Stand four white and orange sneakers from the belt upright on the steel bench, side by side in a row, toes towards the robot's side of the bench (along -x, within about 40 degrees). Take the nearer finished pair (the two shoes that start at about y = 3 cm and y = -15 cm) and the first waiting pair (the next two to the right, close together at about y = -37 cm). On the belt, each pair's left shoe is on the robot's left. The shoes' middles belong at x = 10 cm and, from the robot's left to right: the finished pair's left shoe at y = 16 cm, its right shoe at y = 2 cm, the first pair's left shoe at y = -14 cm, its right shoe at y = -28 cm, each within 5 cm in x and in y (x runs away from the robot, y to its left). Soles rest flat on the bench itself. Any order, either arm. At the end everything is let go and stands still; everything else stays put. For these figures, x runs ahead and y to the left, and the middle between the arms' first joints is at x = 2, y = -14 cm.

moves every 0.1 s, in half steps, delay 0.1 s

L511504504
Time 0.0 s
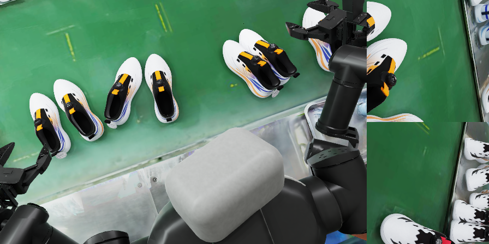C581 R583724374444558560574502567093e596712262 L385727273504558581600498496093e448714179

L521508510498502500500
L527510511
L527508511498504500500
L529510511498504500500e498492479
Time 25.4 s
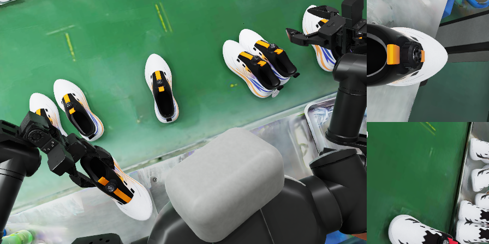C581 R584727370446559559575502566093e603711255 L441729243551570450427504431061e394666198

R510516475498502498500 L498522475498518502490
R507512481 L501514482498512500490
R505512483e510498479 L501514484498510500490
R510514479498502498500e512498476 L501518482500512500490
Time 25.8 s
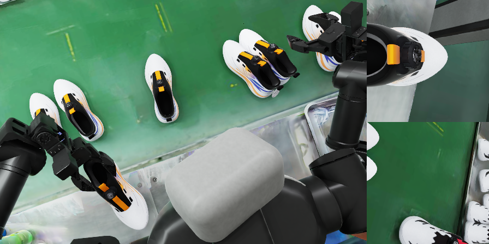C581 R585729365447561559575502566093e604712250 L441733239545570444420504440061e394665201

R513516474 L501520480498514500490
R510514475496502497500 L501518482498516500490
R510516475 L499518482498516500490
R507510483 L500514486498510500490
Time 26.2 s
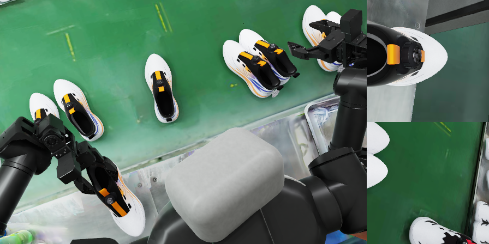C581 R587732361449563559576501565093e605712246 L441736236539570440414504449061e394666203

R507512481498502498500 L500514486498508500490
R506512477 L500516486500508500490
R508516475496502497500e511496471 L501520484500510500490
R510516475e513494472 L501520482498510500490e499494518
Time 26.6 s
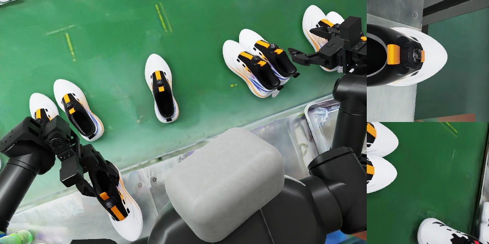C581 R588734357449564558576501565093e605712242 L440739233535570438411504455061e394666205

R512516476 L503520480496510499490e498492522
R510514479498502498500 L498516486498510502490
R510514479 L500518486498506500490
R508514477498502498500 L500520486498504500490
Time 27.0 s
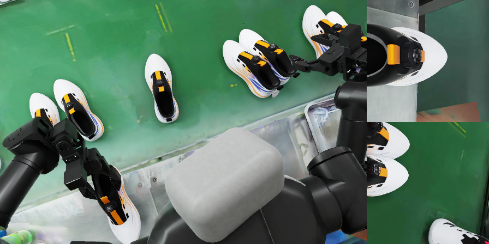C581 R590738352451566558577501564093e607711236 L440742230530570435408504462061e394666208

R511516473496502497500e511492471 L501522482498504500490
R510514475e515490472 L503522482498506500490e499492516
R512514478499502496500 L503522482e499490520
R509512483 L498516487498504500490
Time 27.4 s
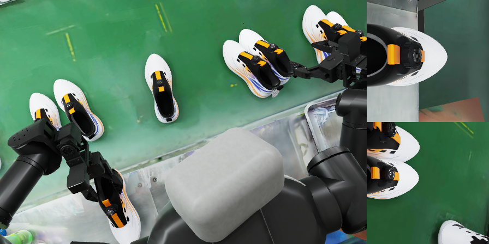C581 R591741347453567557577501563093e608710231 L441747227527570434406504465061e395666209

R505510483498500498500 L498516487
R507510483 L502518490
R507510485498502500500 L502518488
R507510485e513490482 L502516488e500494510
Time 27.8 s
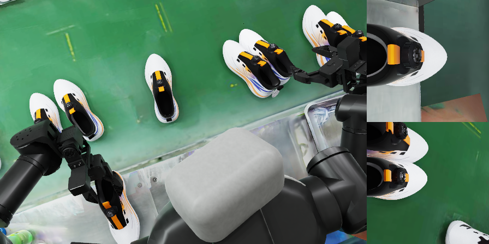C581 R592743344454569556578500563093e608710228 L440750226526570433406504467061e395666211

R506508487e517486483 L502516490e500492512
R511508486499500496500 L497514491
R508506489 L499512492
R505504493 L501512492
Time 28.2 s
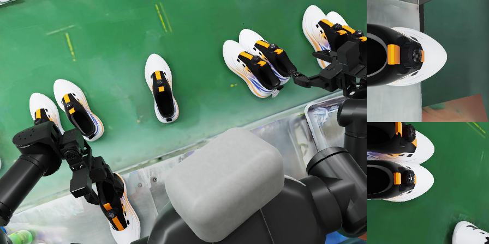C581 R593745341455569556578500563093e610708224 L440752224527570433406504467061e395665212

R505504495 L503510492
R505504493498502500500 L503508492
R505504493e514490490 L503510494e501494508
R503502492e516488489 L501512494e500494510
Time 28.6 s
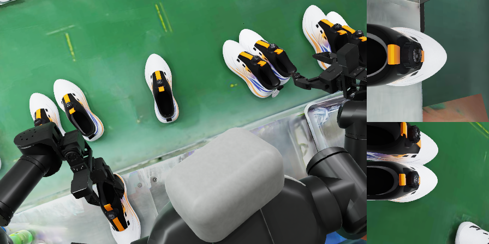C581 R594746340455570556578501562093e610707223 L440754223527570433406504467061e395666213

R506504491 L497510493
R505504493 L499510494
R505504495 L501510494
R505504493 L503510492
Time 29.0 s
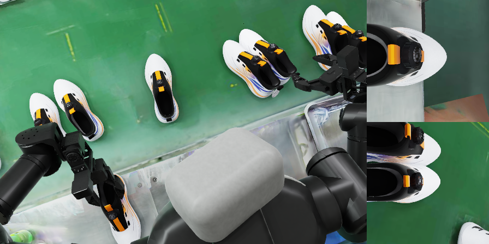C581 R594746339455570555578500562093e612706221 L440756223527570433406504467061e395666214

R505504493500502498500e510490490 L503510492
R505506493e514488490 L501512492
R503504492 L501508494
L502504498
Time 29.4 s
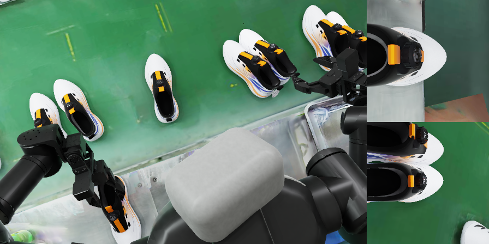C581 R595747337456571556579500562093e613704219 L440758222526569433406504467061e395666214

hold
hold
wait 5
R495508507498498502487 L500500500500500500532
R489516514498498502487 L500500500500500500532
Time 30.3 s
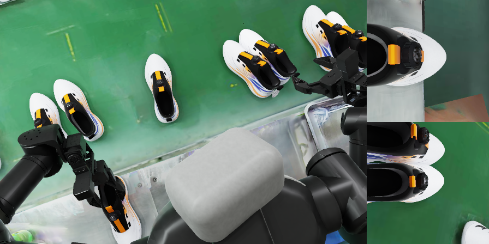C581 R595747337456571556579500562092e613704219 L440758222527569433406504467063e396667214

R485522518498498502490 L500498500500500500528
R490514510 L500500500500500502513
R492514511 L498500500
R489520514500498498500
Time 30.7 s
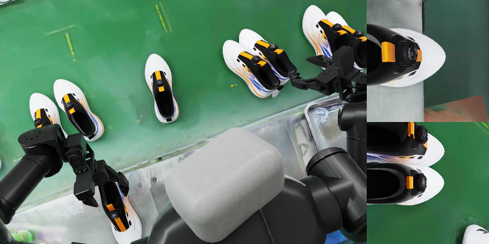C581 R593750340455571555578501562081e613705222 L441758222527569433406504466092e396667214

R485524516e510498514
R485522516e509498516
R487524514498496502500
R490516508
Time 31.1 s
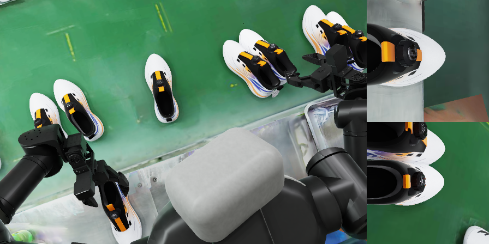C581 R591754343455571554577500563081e614705225 L441758222527569433406504466093e396667214

R492514511 L498498500
R487518514
R485522516 L500498502
R487520514
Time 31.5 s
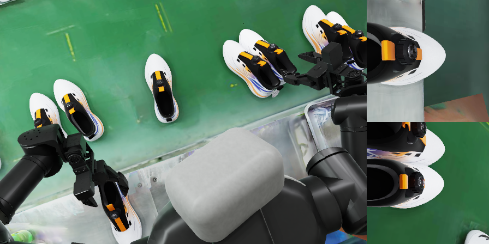C581 R589758345454571554577501564081e614706227 L440758222526569433406503467093e395666214

R487520514 L500498502
R487520516 L500496502
R490516512 L500496502
R491516515 L499496504
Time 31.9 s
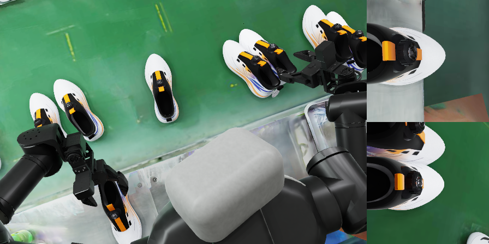C581 R586761348454571554577502564081e612708230 L440757222526569433406503467093e395666214

R495520519497500504500 L499494506
R496516513 L499496504
R496514513497500504500 L497496504
R493516517495500505500 L497492506e498488510
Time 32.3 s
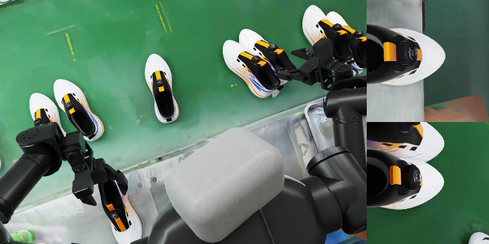C581 R585764351453570553577504564081e612708234 L440756223526569433406503466093e395665214

R495518519495500505500 L497490508e498486512
R497516520495500503500 L496488510
R498514514495500503500 L498488510
R498512512 L498488510
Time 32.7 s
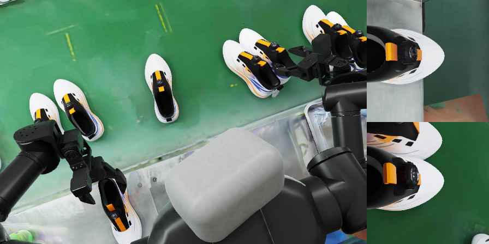C581 R584767355450570551577508564081e611709238 L439754225526569433406503466093e395664216

R494508501498500502460 L496486511
R488504490498500500460 L496486511
R492504490500500500460 L496486511
R495504495500500500460 L496484511
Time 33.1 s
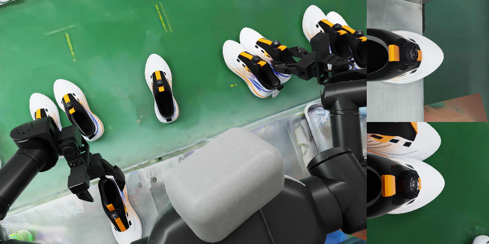C581 R583768355450570550577509563061e611709239 L439752227526569433406503466093e395663216

R498496498498500500460 L495482515
R500488498498500500460 L495480517500500502500e499478518
R502482502500498498490 L495478517e499476520
R503472507505498497490 L493478517
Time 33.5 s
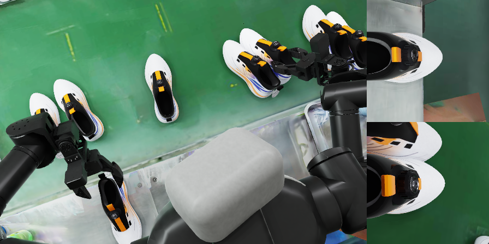C581 R583767354450571550577509563061e611709239 L438747230526569433406503466093e395660218

R505468507 L493480515
R507468507503500496490 L495482515
R507466507503500496490 L495482517
R505466509505500497490 L493482517e501476520
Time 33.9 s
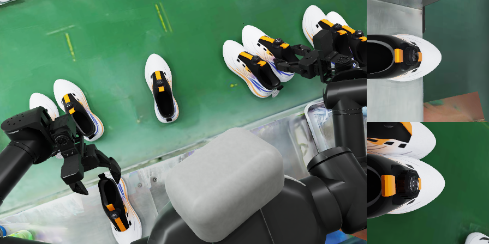C581 R584762355452571551577507563061e612709239 L437743233526569433406502466093e394657220

R505476507 L496488511e502474521
R505478505 L494488509499502504500
R505472505503498496490 L494486509
R503466507 L496482513
